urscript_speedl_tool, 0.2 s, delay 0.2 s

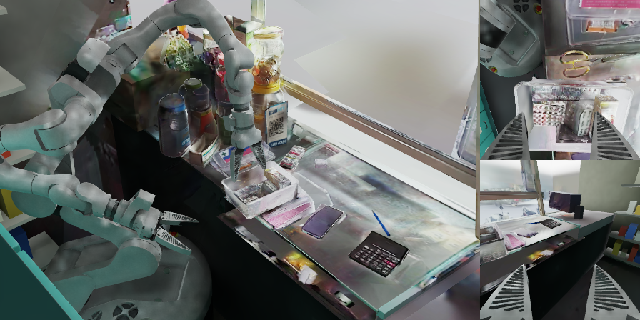R -147 1137 1248, 92 37 -9, -9 -1 -100, 119. L 32 1116 1549, 11 98 -16, 80 1 60, 119. Camera 1236, 0 56 83, 100 0 0

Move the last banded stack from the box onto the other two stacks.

speedl(in_tool([0.000, 0.000, 0.000, 0.00, 0.00, 0.00]), a=5) # right
rq_move(3) # right
speedl(in_tool([0.003, 0.001, 0.000, 0.01, -0.01, 0.02]), a=5) # left
rq_move(1) # left
